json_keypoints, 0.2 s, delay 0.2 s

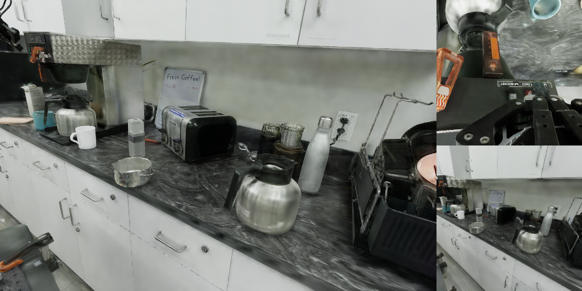R 324 696 378, 55 41 -73, -48 87 12, 0. Camera 128 -471 379, 74 58 -35, 64 -76 9
{"arm": {"points": [257.6, 646.4, 464.7, 328.9, 686.8, 376.5, 319.1, 704.4, 378.9]}}

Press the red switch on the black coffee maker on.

{"arm": {"points": [278.0, 662.5, 444.7, 349.0, 706.4, 358.0, 339.2, 723.6, 360.9]}}
